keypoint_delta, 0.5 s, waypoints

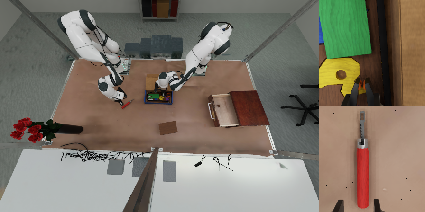R -423 951 349, 0 100 0, 67 0 -74, 39. L 36 1010 479, 2 100 1, 9 -1 100, 29. Camera 1063, -1 95 31, 100 1 0

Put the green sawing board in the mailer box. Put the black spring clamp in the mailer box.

R500500499504500497498499503 L492518495492500469499499527
